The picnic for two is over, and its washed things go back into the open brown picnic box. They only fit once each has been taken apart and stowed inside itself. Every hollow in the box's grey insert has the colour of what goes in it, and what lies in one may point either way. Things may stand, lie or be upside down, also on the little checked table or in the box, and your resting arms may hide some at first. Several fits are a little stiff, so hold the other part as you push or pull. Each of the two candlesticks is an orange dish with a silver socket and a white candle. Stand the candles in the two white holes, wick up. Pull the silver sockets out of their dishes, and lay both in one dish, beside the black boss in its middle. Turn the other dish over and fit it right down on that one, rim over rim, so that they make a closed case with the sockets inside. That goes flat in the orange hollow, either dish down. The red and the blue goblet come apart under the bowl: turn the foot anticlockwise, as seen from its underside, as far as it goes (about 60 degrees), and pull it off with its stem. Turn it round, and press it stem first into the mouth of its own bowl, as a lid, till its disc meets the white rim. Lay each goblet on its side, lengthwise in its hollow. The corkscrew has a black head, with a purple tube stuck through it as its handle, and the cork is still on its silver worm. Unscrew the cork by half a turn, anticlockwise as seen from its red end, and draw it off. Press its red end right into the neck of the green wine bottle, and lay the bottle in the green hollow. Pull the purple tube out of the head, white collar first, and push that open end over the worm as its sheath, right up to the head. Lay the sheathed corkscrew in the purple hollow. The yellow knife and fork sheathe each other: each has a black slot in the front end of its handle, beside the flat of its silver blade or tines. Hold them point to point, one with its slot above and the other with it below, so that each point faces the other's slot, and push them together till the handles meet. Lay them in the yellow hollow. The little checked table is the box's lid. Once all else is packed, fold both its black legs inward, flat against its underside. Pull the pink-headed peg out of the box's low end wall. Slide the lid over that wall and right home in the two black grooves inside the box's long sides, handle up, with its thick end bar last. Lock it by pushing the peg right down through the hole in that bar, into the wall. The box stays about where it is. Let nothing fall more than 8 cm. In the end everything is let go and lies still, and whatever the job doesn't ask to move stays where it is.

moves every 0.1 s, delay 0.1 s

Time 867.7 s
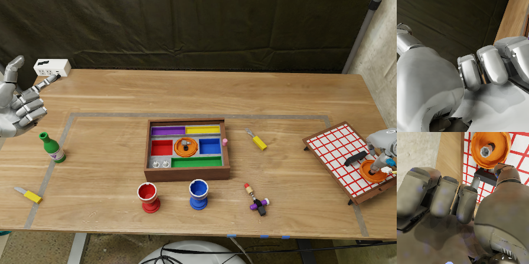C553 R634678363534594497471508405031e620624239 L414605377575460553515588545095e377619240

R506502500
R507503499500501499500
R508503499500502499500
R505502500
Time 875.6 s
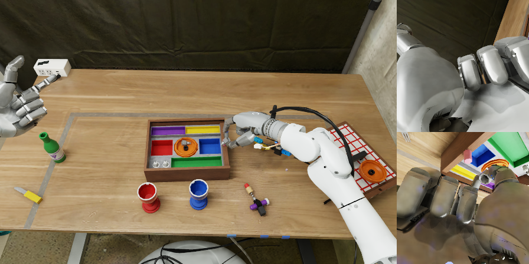C553 R525682383461592495510499401016e598645271 L414605377575460553515588545095e377619240

R463509507500496507490
R476505505500497505490
R476505505501497504490
R472508508501498506490
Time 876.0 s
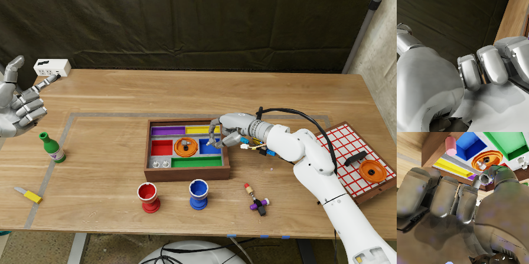C553 R514685385454589493515500401016e592648276 L414605377575460553515588545095e377619240

R463511507500496507490
R477508504499497504490
R479508506500498504490
R477510507501498505490
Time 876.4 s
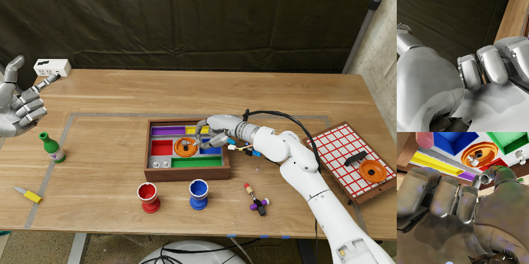C553 R503689387448585491518501402016e586649280 L414605377575460553515588545095e377619240

R476512504500498504490
R484513503500498502490
R491513504
R495512503500500501490
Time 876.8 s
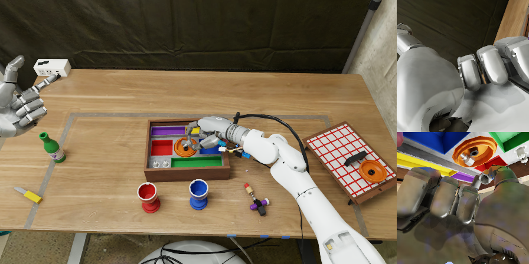C553 R496694388444583490521502402016e581649284 L414605377575460553515588545095e377619240

R497509502
R499508501
R500509500
R500507500
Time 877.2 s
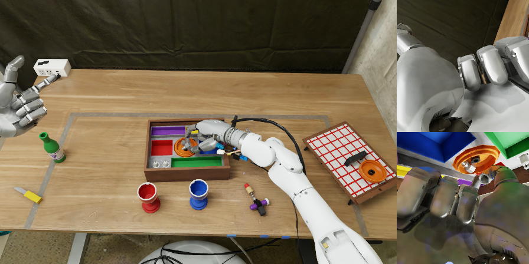C553 R495698389444582490521502402016e579649286 L414605377575460553515588545095e377619240

R500506501
R500506501
R500506501
R500504500
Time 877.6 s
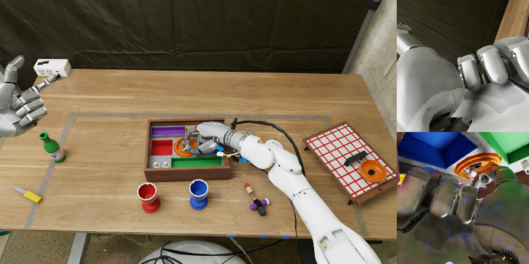C553 R495700389444582490521502402016e578649286 L414605377575460553515588545095e377619240

hold
hold
R500499501500500500514
R500499501500500500506
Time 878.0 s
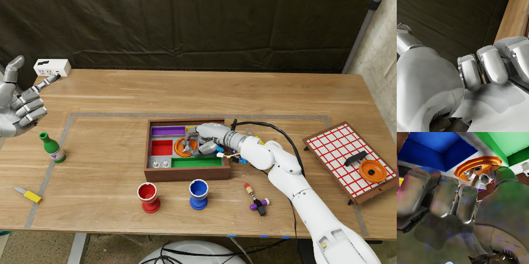C553 R495701388444582490521502402016e578649286 L414605377575460553515588545095e377619240

hold
hold
hold
hold
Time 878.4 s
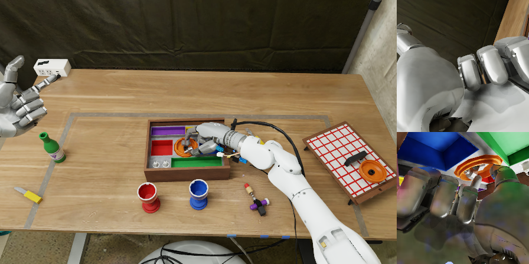C553 R495701389444582490521502402019e578649286 L414605377575460553515588545095e377619240

R500500500500500500507
R500500500500500500507
hold
hold
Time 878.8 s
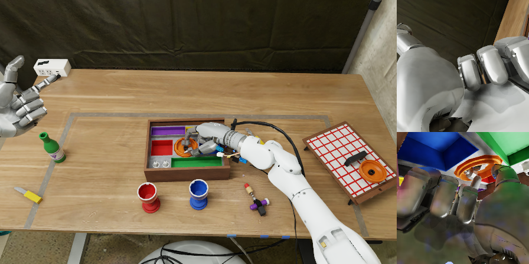C553 R495701389444582490521502402023e578649286 L414605377575460553515588545095e377619240

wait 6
R500496500
R500491500
R502483500
R504481500
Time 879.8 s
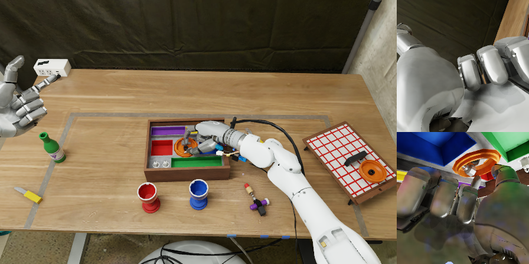C553 R494698389444582490521502402023e578649286 L414605377575460553515588545095e377619240

R510482498
R515484497500501498500
R526487494500503496500
R532486492501504496500
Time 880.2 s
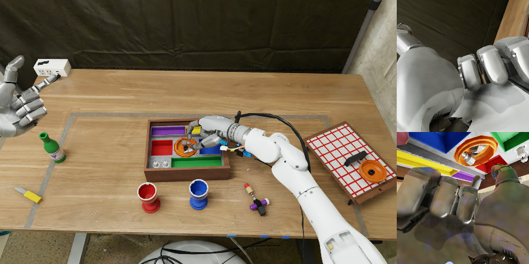C553 R498691388445583490520502402023e582649283 L414605377575460553515588545095e377619240

R529491492500503497500
R530493491500503496500
R533492491500503496500
R537490490500503496500
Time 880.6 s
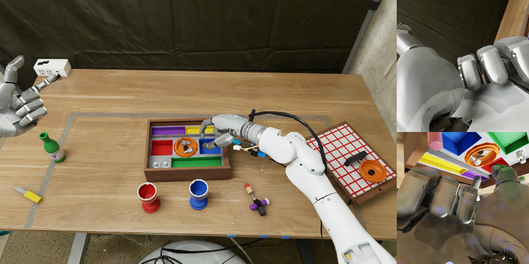C553 R509686385448585493517502401023e589649277 L414605377575460553515588545095e377619240

R524496494500502497500
R524496493500503497500
R530495491500503496500
R538493491500504495500
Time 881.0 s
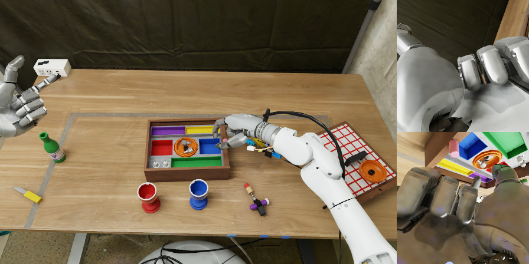C553 R520683383452587495513502401023e595647272 L414605377575460553515588545095e377619240

R525497494500503496500
R524497492500502497500
R530496490499502496500
R539494491500504495500
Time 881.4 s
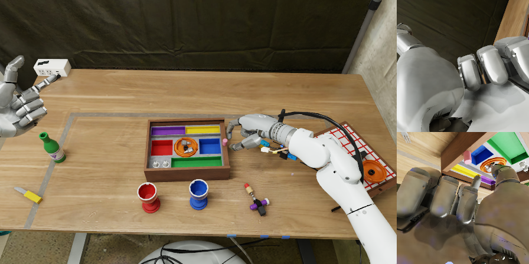C553 R531680380456590497510501400023e601644267 L414605377575460553515588545095e377619240

R524497494500503497500
R524499492500502497500e515488488
R530497491500503496500e518485486
R539495491500504494500
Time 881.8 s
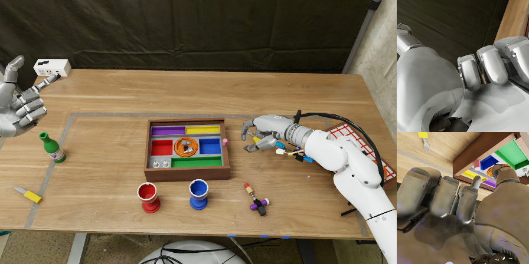C553 R541678378460592499506501400023e607640262 L414605377575460553515588545095e377619240

R524498493500502496500
R524500492499502497500
R530499490500503496500
R538497490500504495500
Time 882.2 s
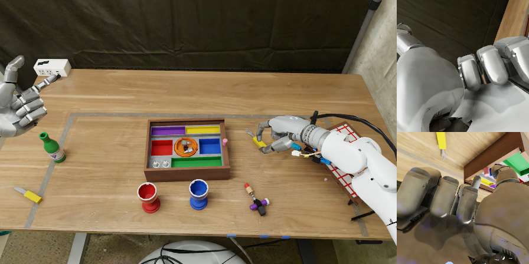C553 R553676375465594501502502400023e612636257 L414605377575460553515588545095e377619240

R523499492500502497500
R523501492499502497500
R529500490500503496500
R538499490500504495500
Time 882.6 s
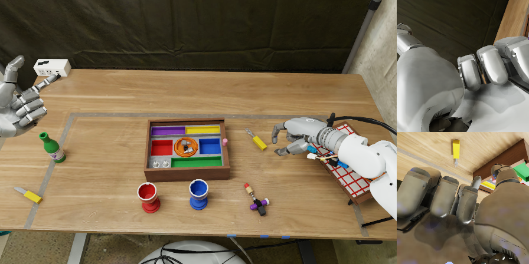C553 R564675373469595502498502400023e615632252 L414605377575460553515588545095e377619240

R524501492500502497500
R524502493499502497500
R530501491500502496500
R539500491500504495500
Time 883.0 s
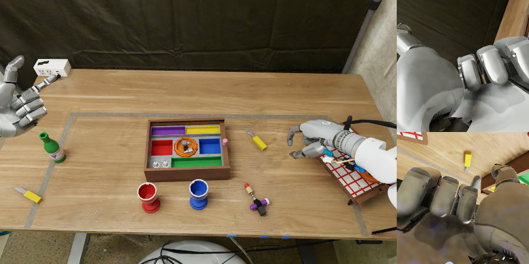C553 R574675370474596504495502400023e617630247 L414605377575460553515588545095e377619240

R525502493499503496500
R524503492499502496500
R530503491500502496500
R539503490500504495500
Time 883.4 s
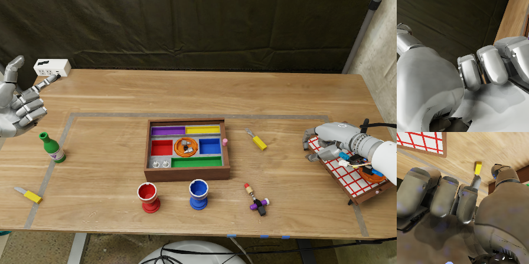C553 R585674367479598504492503400023e618628243 L414605377575460553515588545095e377619240

R525503493500503497500
R523503493500503497500
R529504492500503497500
R537504491500504496500
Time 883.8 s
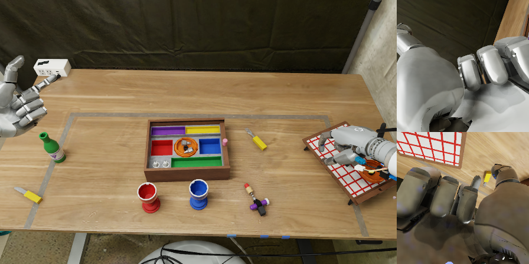C553 R597675365484599506488504401023e618627239 L414605377575460553515588545095e377619240

R524504493500503497500
R523504493500502497500
R529505492500502496500
R538506491500504496500
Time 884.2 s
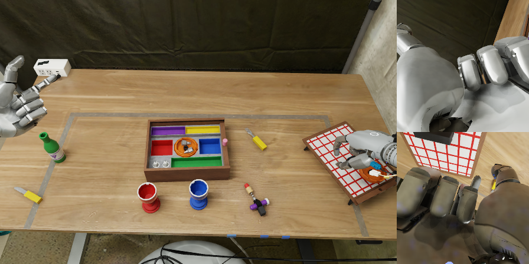C553 R608676362489599506485505401023e619626237 L414605377575460553515588545095e377619240

R524504494500503498500
R523505493500503497500
R529506492500503496500
R536508491500504496500
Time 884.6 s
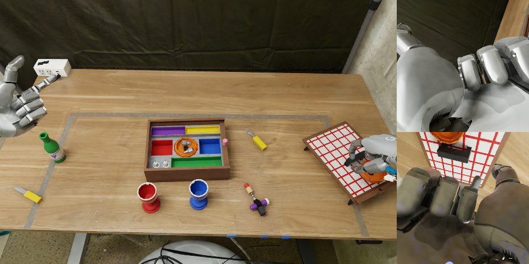C553 R619678360494600507482506402023e619625235 L414605377575460553515588545095e377619240

R523506494500502498500
R519506494500502498500
R519506495500502497500
R521507495500502497500
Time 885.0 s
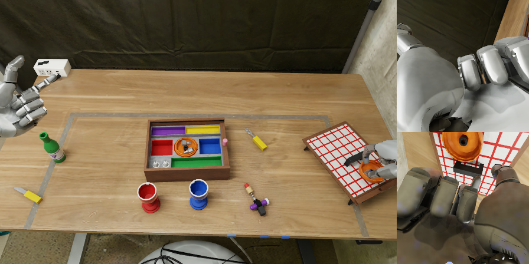C553 R628680357498600507478507403023e619625234 L414605377575460553515588545095e377619240

R516506495
R513505496500502499500
R510503498
R508502498
